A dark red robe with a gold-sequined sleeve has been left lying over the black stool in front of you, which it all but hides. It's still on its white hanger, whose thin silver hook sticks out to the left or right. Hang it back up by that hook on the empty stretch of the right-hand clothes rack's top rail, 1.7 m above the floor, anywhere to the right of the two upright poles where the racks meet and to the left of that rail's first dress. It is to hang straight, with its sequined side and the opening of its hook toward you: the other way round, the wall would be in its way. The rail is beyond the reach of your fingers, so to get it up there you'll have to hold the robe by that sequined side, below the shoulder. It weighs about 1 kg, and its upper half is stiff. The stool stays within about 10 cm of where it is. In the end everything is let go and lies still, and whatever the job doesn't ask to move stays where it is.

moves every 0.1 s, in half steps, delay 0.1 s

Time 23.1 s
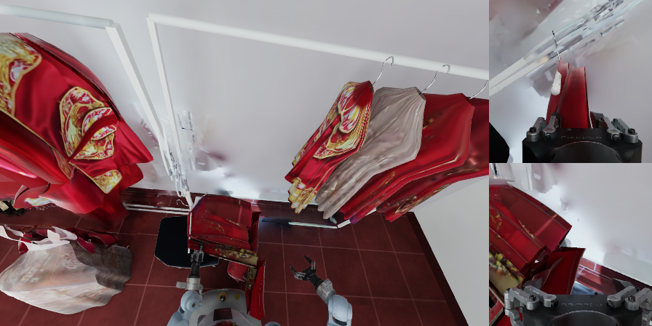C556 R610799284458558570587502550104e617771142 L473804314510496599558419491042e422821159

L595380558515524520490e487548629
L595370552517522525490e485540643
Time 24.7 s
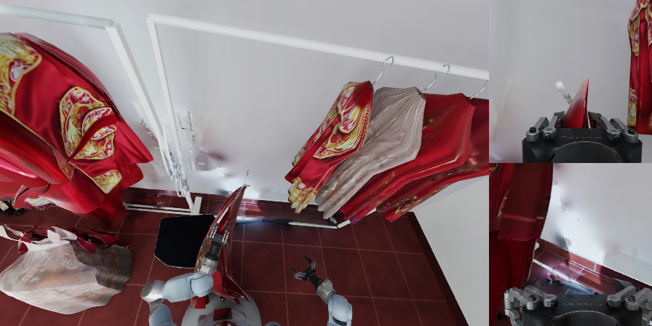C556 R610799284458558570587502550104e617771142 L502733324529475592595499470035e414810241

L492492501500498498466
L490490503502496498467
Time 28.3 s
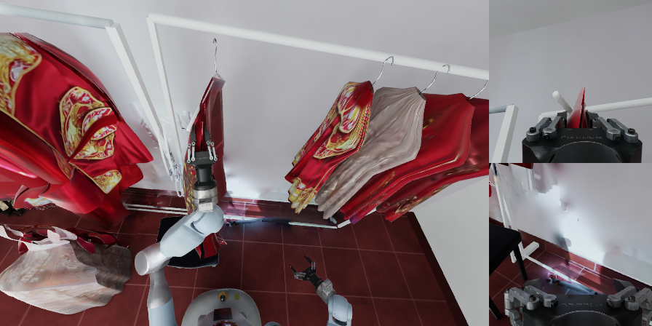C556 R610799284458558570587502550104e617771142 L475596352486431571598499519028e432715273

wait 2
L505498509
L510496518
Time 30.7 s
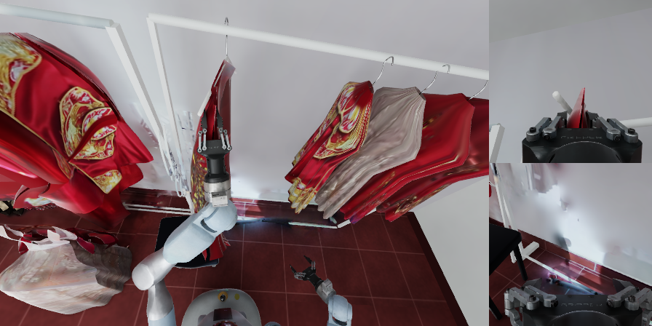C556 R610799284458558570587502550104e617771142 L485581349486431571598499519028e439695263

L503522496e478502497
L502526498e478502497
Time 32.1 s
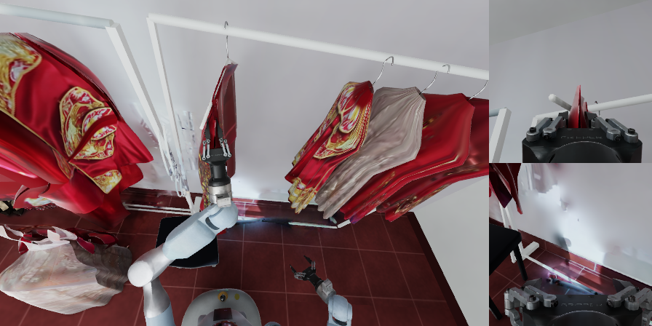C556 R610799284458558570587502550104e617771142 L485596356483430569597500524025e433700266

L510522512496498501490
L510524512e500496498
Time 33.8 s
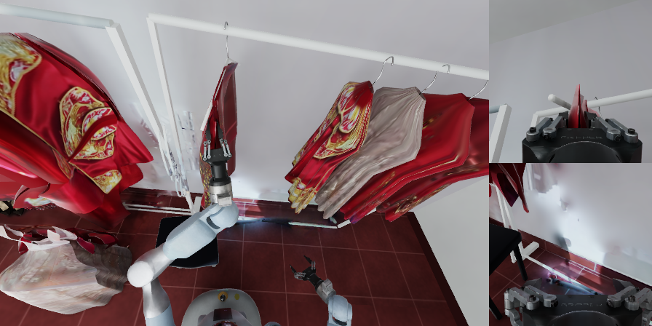C556 R610799284458558570587502550104e617771142 L485598357482430569597500525025e433700265

L509512505498498502540
L511512508498500502540
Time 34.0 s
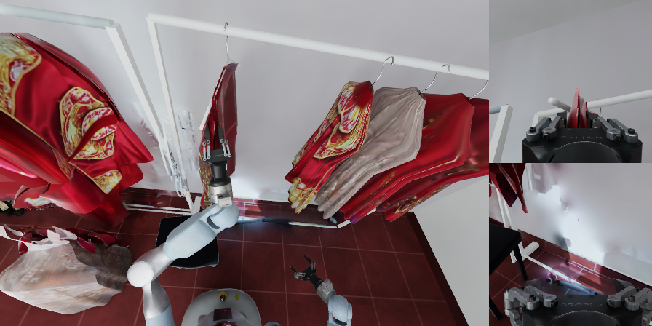C556 R610799284458558570587502550104e617771142 L485598355482429569597500525055e433700265

L504516513496500501540
L502516514496500501540
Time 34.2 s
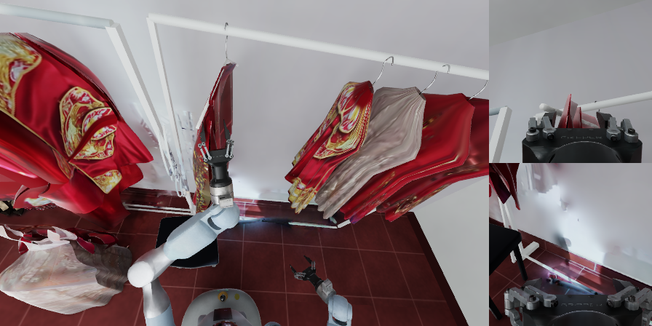C556 R610799284458558570587502550104e617771142 L486598356482430569597500525073e433700265

L503512510498500502531
L499506508500500500516
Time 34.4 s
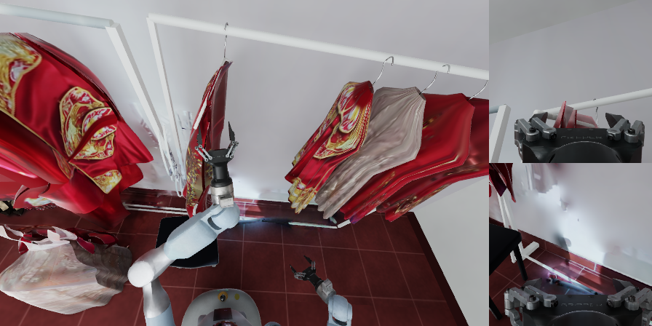C556 R610799284458558570587502550104e617771142 L486599357482430569597501525099e433700265

L499502504500500500505
hold
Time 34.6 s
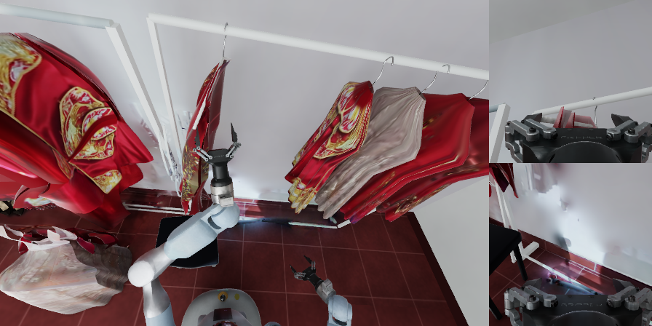C556 R610799284458558570587502550104e617771142 L486599357482430569597500525103e433700265

hold
hold
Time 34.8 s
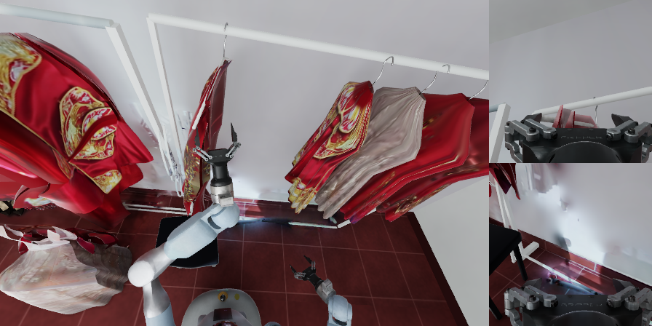C556 R610799284458558570587502550104e617771142 L486599357482430569597501525103e433700265

hold
hold
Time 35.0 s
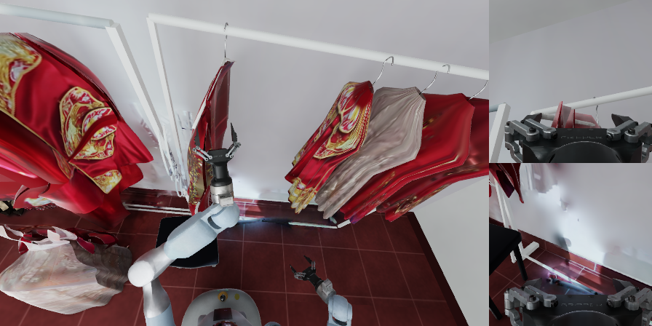C556 R610799284458558570587502550104e617771142 L486599357482430569597501525103e433700265

hold
hold
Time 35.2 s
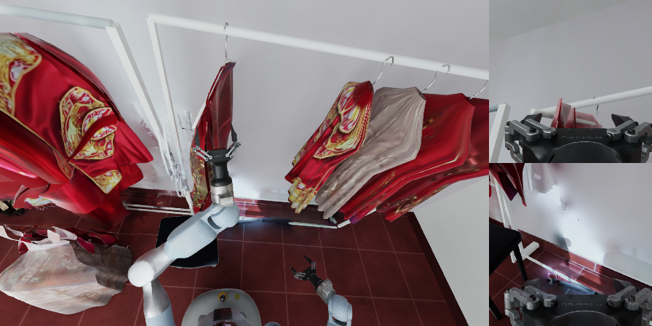C556 R610799284458558570587502550104e617771142 L486599357482430569597501525103e433700265

hold
L505504491e498500500
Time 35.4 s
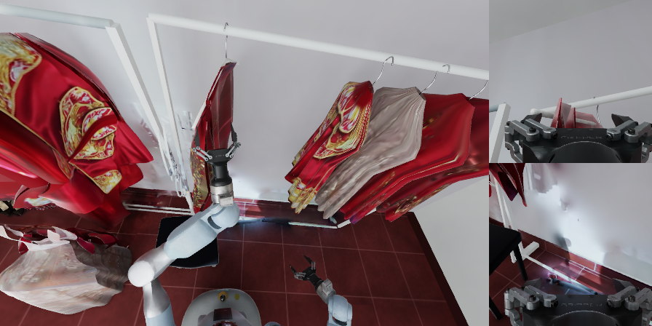C556 R610799284458558570587502550104e617771142 L486599357482430569597501525103e433700265

L513510466498500498500e492500497
L526520433e486500496
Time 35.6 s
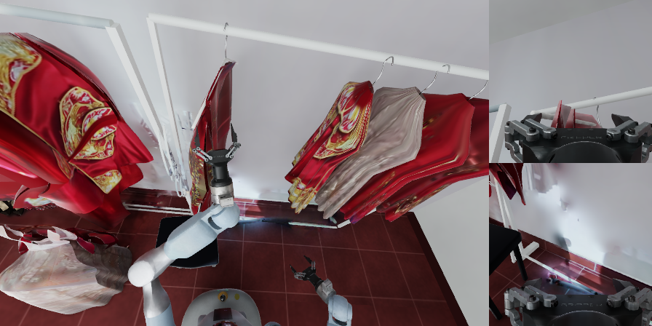C556 R610799284458558570587502550104e617771142 L487602353481431570596500527103e432700265

L535522402500504498500e479500493
L538528380e475500492
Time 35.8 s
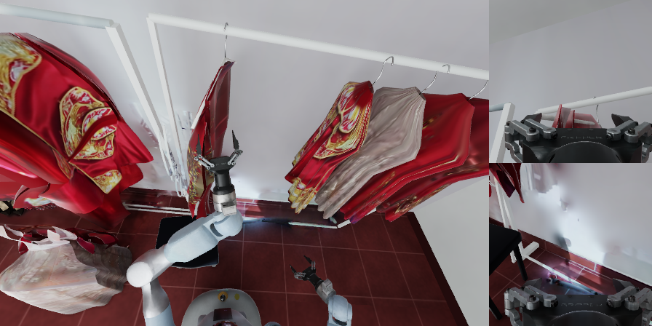C556 R610799284458558570587502550104e617771142 L489604347480432570596499526103e431700265

L533530371e475500490
L528528375504504503500e477500491
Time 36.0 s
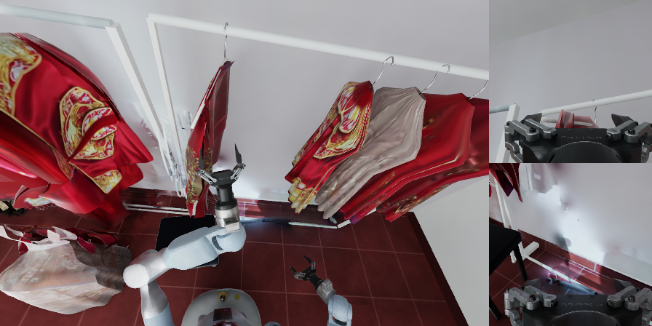C556 R610799284458558570587502550104e617771142 L492608332480432570597499526103e428700264

L520524394505502505500e481500493
L512514429e487500494
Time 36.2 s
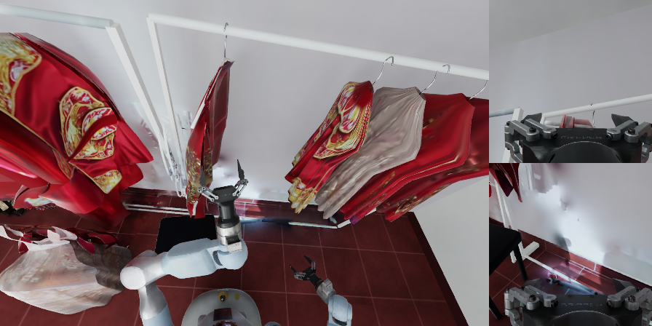C556 R610799284458558570587502550104e617771142 L493610324481431569597500526103e427700264

L507506469e494500497
L499500490
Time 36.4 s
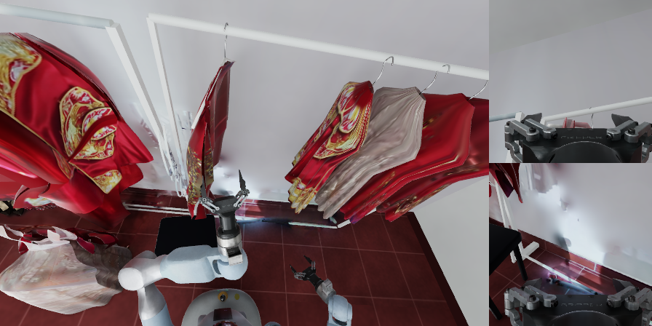C556 R610799284458558570587502550104e617771142 L494611321482430569597500525103e426700263

L497498495
L496498497
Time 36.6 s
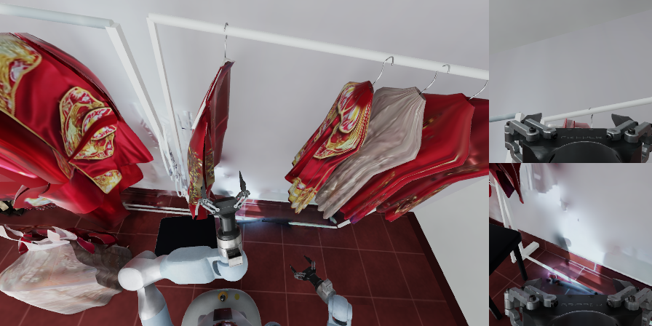C556 R610799284458558570587502550104e617771142 L494611321482430569597500525103e426700263

L498498498
L498498498
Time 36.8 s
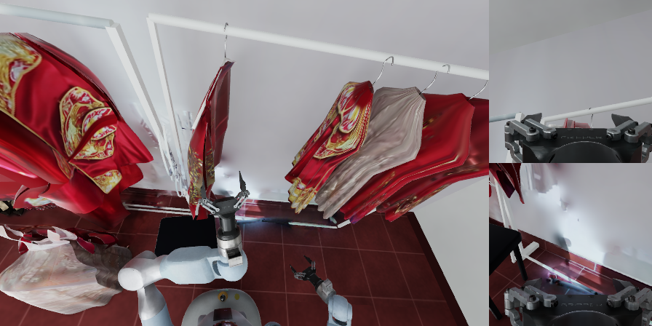C556 R610799284458558570587502550104e617771142 L494611321482430569597500525103e426700263

hold
hold
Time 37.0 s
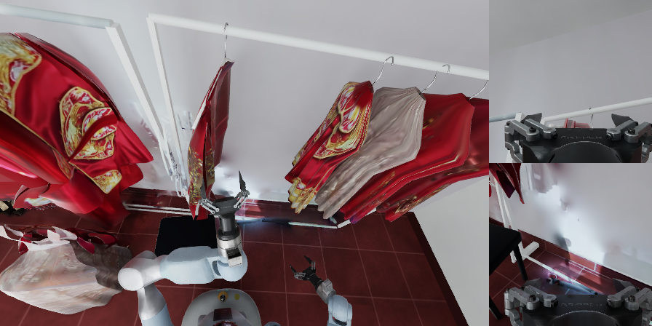C556 R610799284458558570587502550104e617771142 L494611320482430569597500525103e426700263

hold
hold
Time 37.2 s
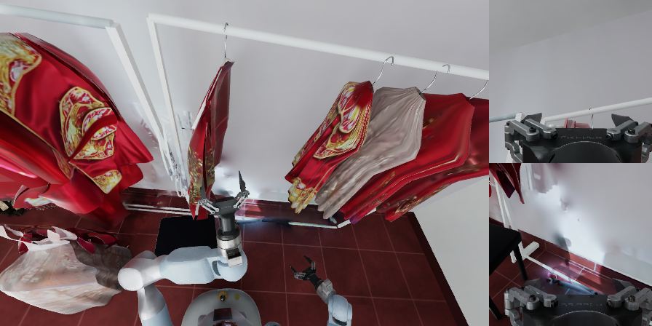C556 R610799284458558570587502550104e617771142 L494611320482430569597500525103e426700263

hold
hold
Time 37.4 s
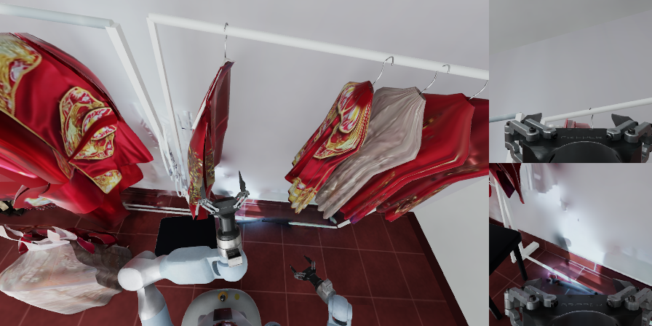C556 R610799284458558570587502550104e617771142 L494611320482430569597500525103e426700263

hold
hold
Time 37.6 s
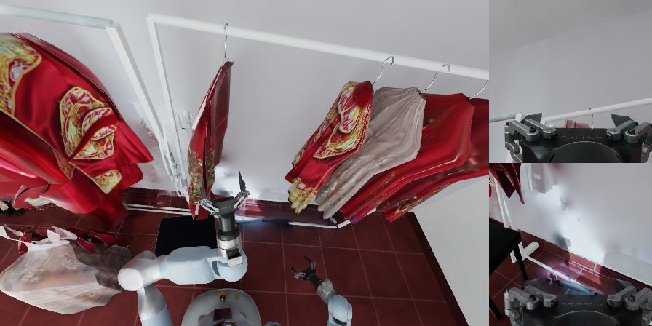C556 R610799284458558570587502550104e617771142 L494611320482430569597500525103e426700263

done
